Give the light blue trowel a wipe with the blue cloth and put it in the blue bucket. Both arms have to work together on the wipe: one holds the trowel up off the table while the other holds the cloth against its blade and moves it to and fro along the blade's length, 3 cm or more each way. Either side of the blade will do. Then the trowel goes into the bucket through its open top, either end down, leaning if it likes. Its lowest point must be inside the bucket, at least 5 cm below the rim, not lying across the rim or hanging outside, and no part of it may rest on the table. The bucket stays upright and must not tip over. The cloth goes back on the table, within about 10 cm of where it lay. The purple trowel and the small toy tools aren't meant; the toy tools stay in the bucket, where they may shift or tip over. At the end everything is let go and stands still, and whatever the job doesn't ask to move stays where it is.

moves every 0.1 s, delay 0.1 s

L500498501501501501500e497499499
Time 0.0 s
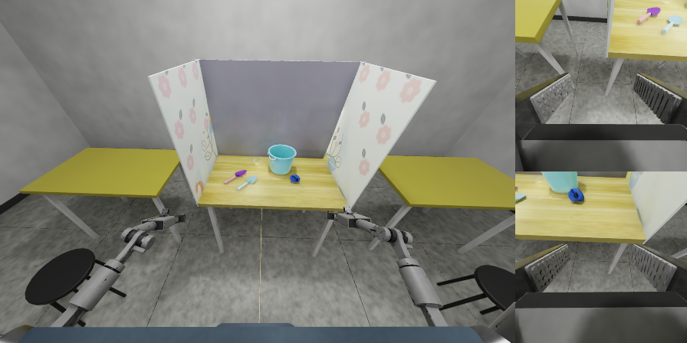C539 R608684391499565576600500501081e613632255 L395689388502568573600497500081e390632254 E500539

R499505496 L503492505505504503500e488498496
R499505496 L508489505508508505500e477495492
R500504497 L516490499510513507500e468492488
R500503498 L529496489510518507500e461489485
L542507472508523505500e458485483
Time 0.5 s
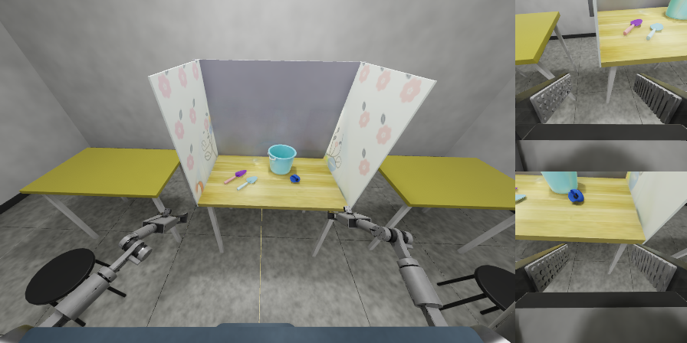C539 R608683392500565576600500501081e613632255 L401684389510558581599505485081e378629250 E500539

L550517452504526503500e457482481
L551527433499527501500e460479482
L548532421496526499500e464479483
L539531418494522497500e470480486
L527525428493517498500e478484489
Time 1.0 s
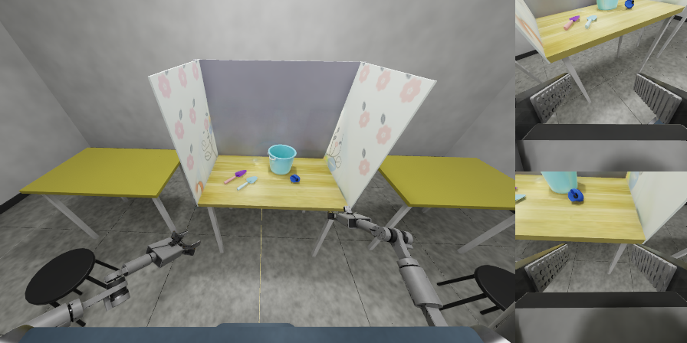C539 R608683392500565576600500501081e613632255 L427696356546556568581504441081e358619241 E500539

L514516455496511500500e487490494
L505505484499504500500e496497498
L502499499
L502498502
L502498502
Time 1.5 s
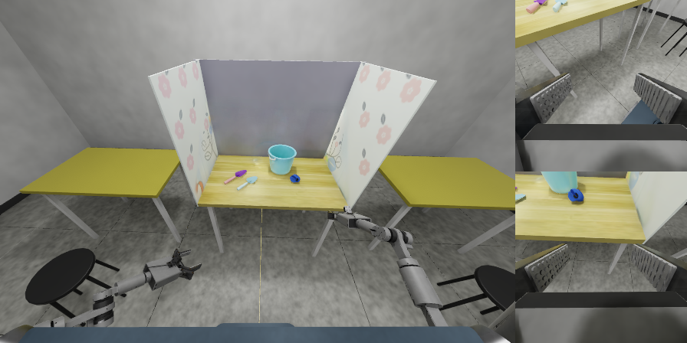C539 R608683392500565576600500501081e613632255 L432703339555560558573499432081e353615238 E500539

L503498502
L502497502
L501498501
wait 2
R498501500e499500501
R491505499498501502500e497500503
R481511497495502505500e495500507
R472515496494502507500e492501509
R465518494492502508500e489501511
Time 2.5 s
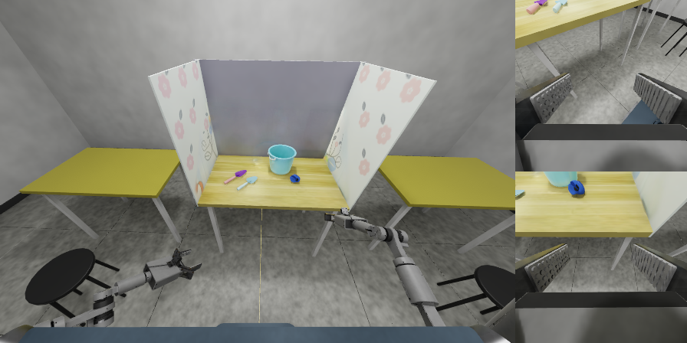C539 R603688390498569572600504499081e611632257 L432703340555560558573499432081e353615238 E500539

R459521491490503508500e487500514
R453520490489504508500e485500516
R450520487488505508500e483499517
R449518484488506507500e482498518
R450516482487507506500e481497519
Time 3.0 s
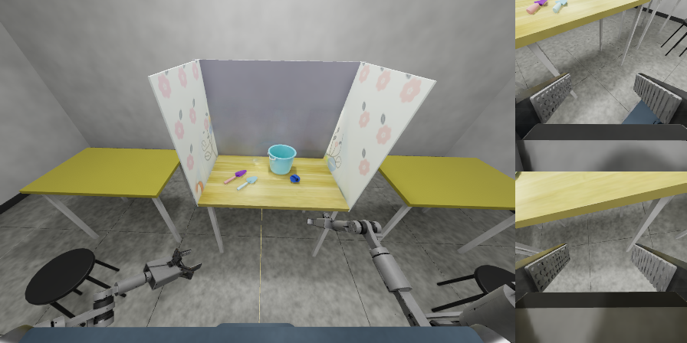C539 R579700383492582556597519487081e603632265 L432703340555560558573499432081e353615238 E500539

R452513481487507504500e480496520
R455510480488508502500e480495520
R459506479489509500500e480494519
R465502481491509498500e479494518
R470499483493509497500e480493517
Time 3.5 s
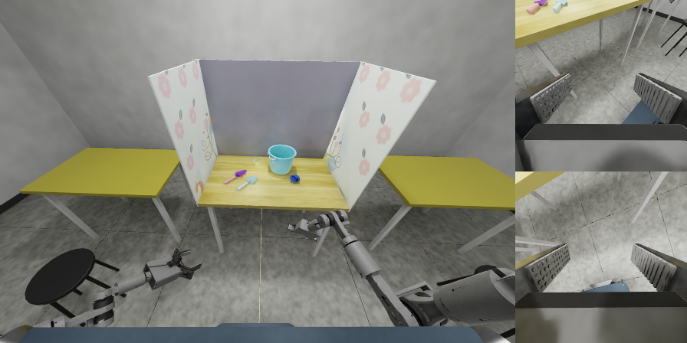C539 R556707371496593536592517466081e593630275 L432703340555560558573499432081e353615238 E500539

R476496484494510496500e481492516
R481493486496510494500e481492516
R485490489498510494500e483492515
R488489492499509494500e484492513
R492489495500508494500e485492511
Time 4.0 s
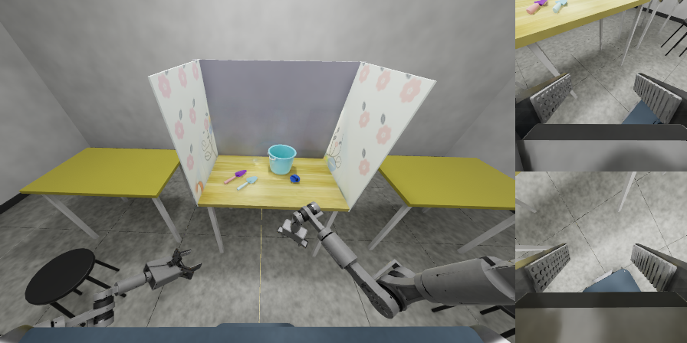C539 R546704363511596527584505446081e583626283 L432703340555560558573499432081e353615238 E500539

R494489496501507495500e488494509
R496490497502506496500e491495507
R497492499502504497500e494496505
R498496500e496497503
Re498499501
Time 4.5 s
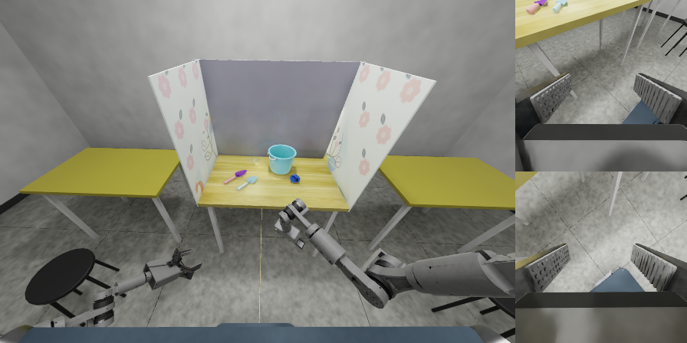C539 R543699361522594527578500437081e578623287 L432703340555560558573499432081e353615238 E500539

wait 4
B505499501
B509497501
B514496501
B517495500
B518495500
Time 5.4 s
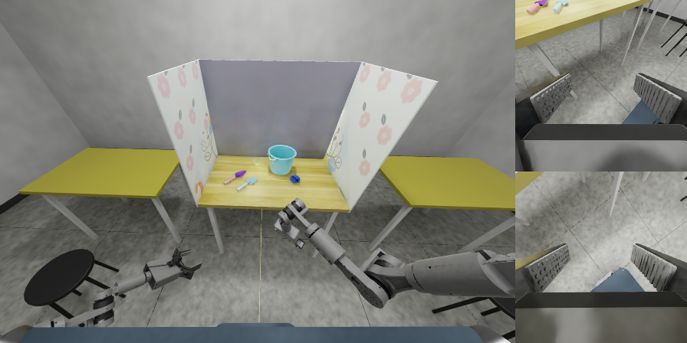C539 R543699361522594527578500437081e577623287 L432703340555560558573499431081e353615238 E500539

B518495500
B518495500
B517495500
B517495500
B517495500
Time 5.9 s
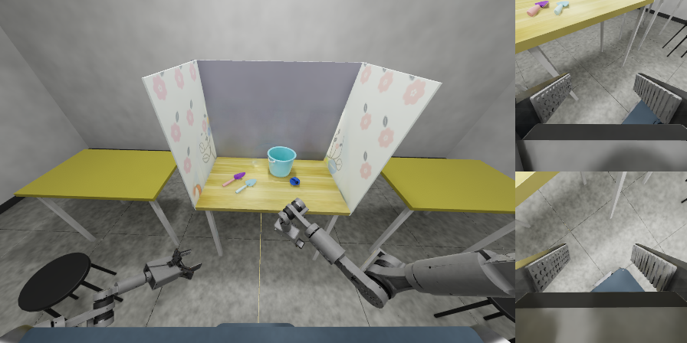C539 R543699361522594527578500437081e577623287 L432703340555560558573499432081e353615238 E500539

B518495500
B518495500
B518495500
B518495500
B518495500
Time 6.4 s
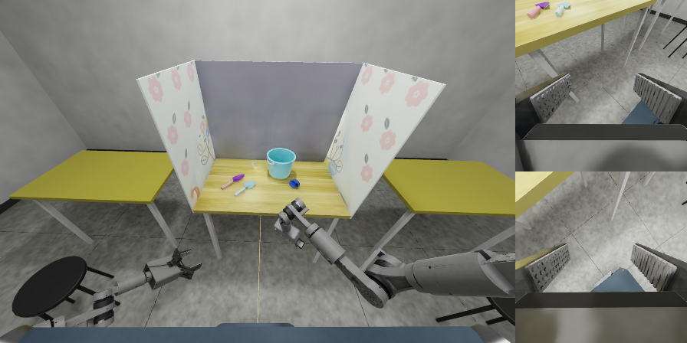C539 R543699361522594527578500437081e577623287 L432703340555560558573499432081e353615238 E500539

B518495500
B517495500
B517495500
B517495500
B518495500
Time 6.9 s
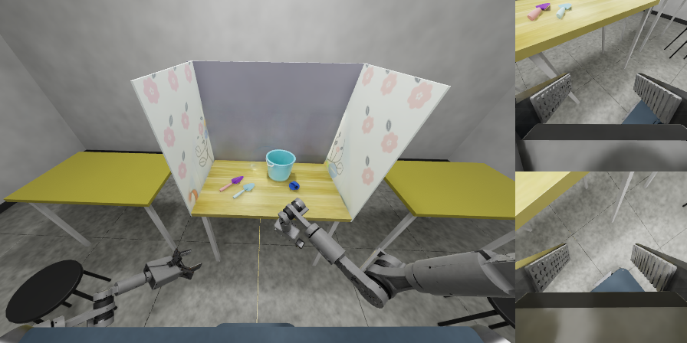C539 R543699361522594527578500437081e577623287 L432703340555560558573499431081e353615238 E500539

B518495500
B518495500
B518495500
B517495500
B517495500
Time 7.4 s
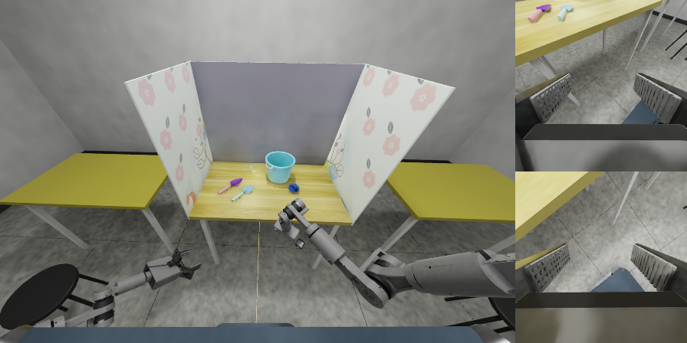C539 R543699361522594527578500437081e577623287 L432703340555560558573499431081e353615238 E500539

B517495500
B518495500
B518495500
B518495500
B518495500
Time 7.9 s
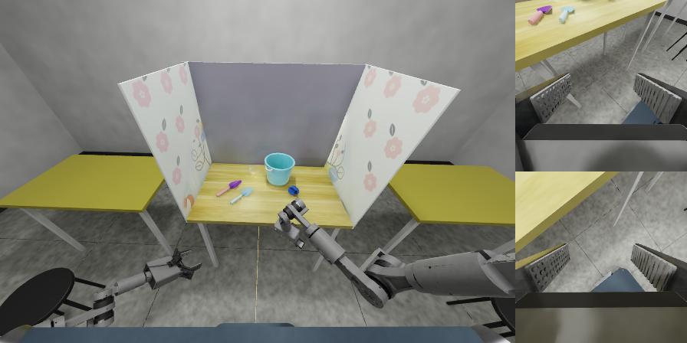C539 R543699361522594527578500437081e577623287 L432703340555560558573499431081e353615238 E500539

B518495500
B518495500
B517495500
B517495500
B517495500
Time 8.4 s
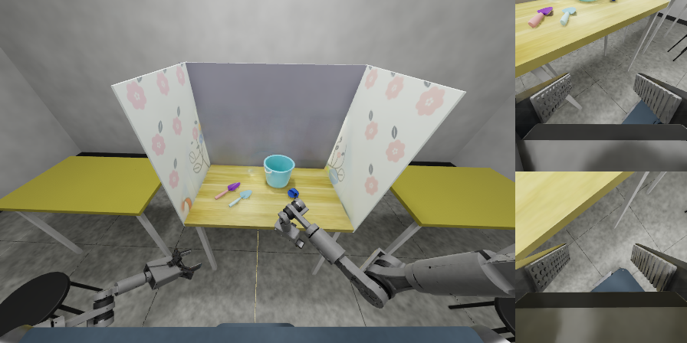C539 R543699361522594527578500437081e577623287 L432703340555560558573499431081e353615238 E500539

B518495500
B518495500
B518495500
B518495500
B517495500
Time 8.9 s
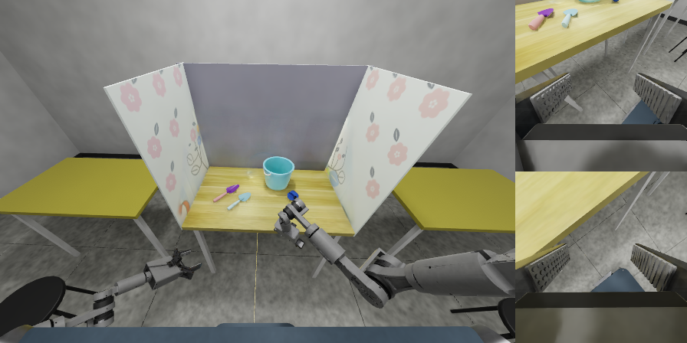C539 R543699361522594527578500437081e577623287 L432703340555560558573499431081e353615238 E500539

B517495500
B517495500
B518495500
B518495500
B518495500
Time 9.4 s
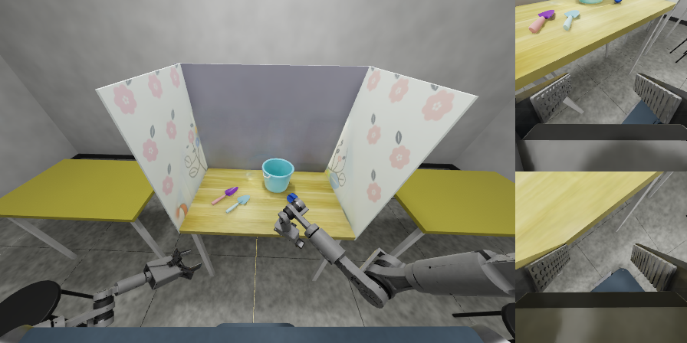C539 R543699361522594527578500437081e577623287 L432703340555560558573499431081e353615238 E500539

B518495500
B518495500
B518495500
B517495500
B517495500
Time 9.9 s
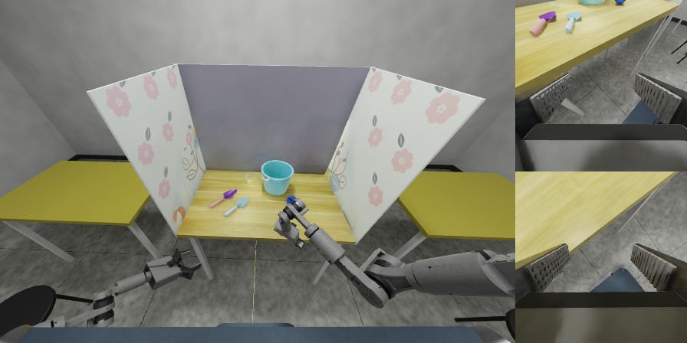C539 R543699361522594527578500437081e577623287 L432703340555560558573499431081e353615238 E500539

B517495500
B518495500
B518495500
B518495500
B518495500
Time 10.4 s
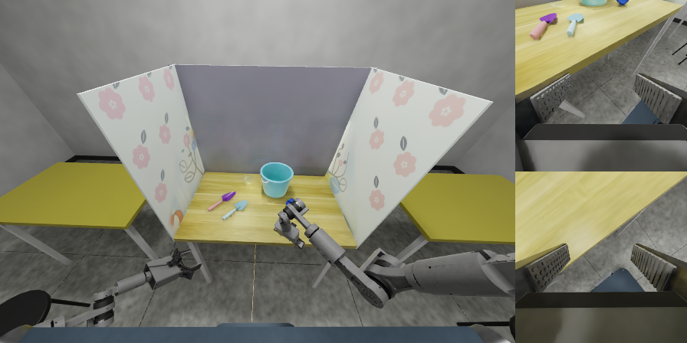C539 R543699361522594527578500437081e577623287 L432703340555560558573499431081e353615238 E500539

B517495500
B517495500
B517495500
B518495500
B518495500
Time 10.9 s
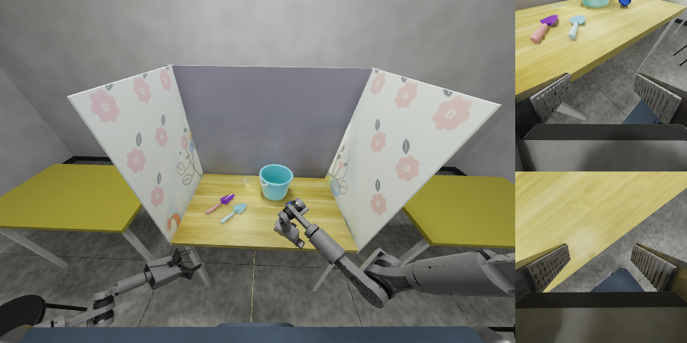C539 R543699361522594527578500437081e577623287 L432703340555560558573499431081e353615238 E500539

B518495500
B518495500
B518495500
B518495500
B517495500
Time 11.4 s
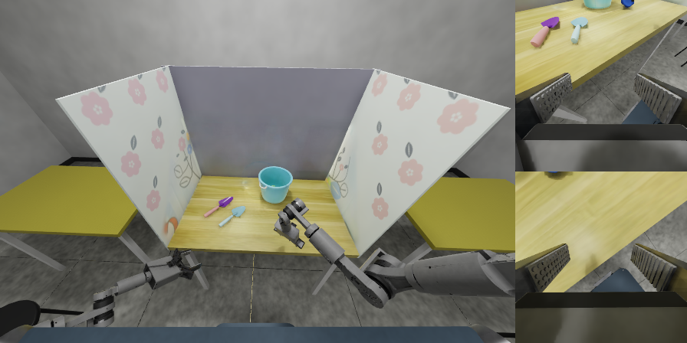C539 R543699361522594527578500437081e577623287 L432703340555560558573499431081e353615238 E500539

B517495500
B517495500
B518495500
B518495500
B518495500
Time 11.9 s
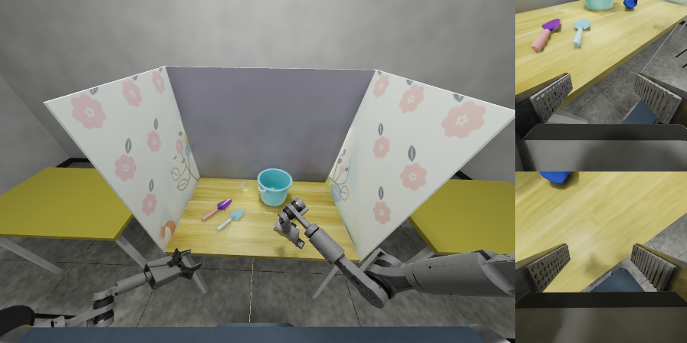C539 R543699361522594527578500437081e577623287 L432703340555560558573499431081e353615238 E500539

B518495500
B517495500
B517495500
B517495500
B518495500
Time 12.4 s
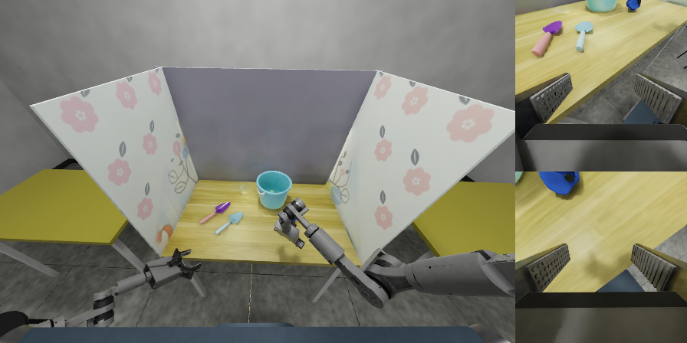C539 R543699361522594527578500437081e578623287 L432703340555560558573499431081e353615238 E500539

B518495500
B518494500
B518494500
B518495500
B518495500
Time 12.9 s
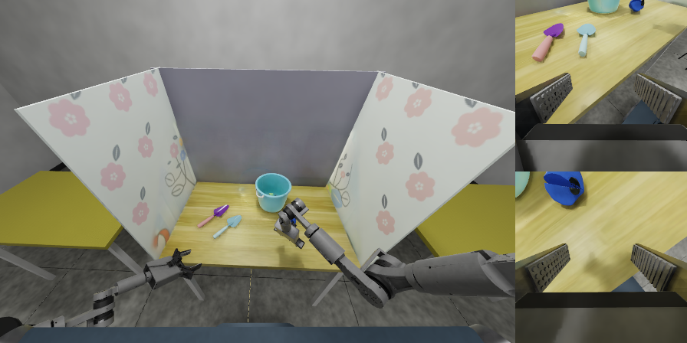C539 R543699361522594527578500437081e577623287 L432703340555560558573499431081e353615238 E500539

B517495500
B517495500
B517495500
B518495500
B518495500
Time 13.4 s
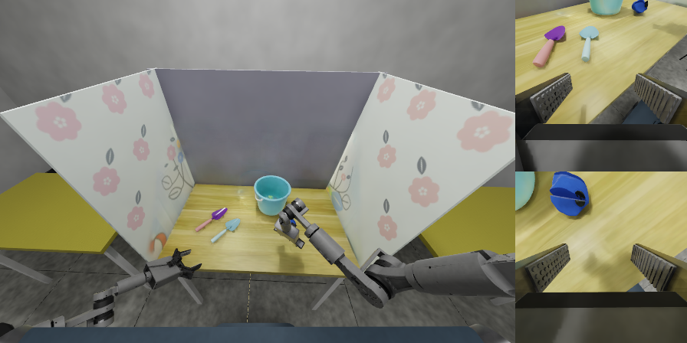C539 R543699361522594527578500437081e577623287 L432703340555560558573499431081e353615238 E500539

B518495500
B518495500
B517495500
B517495500
B517495500
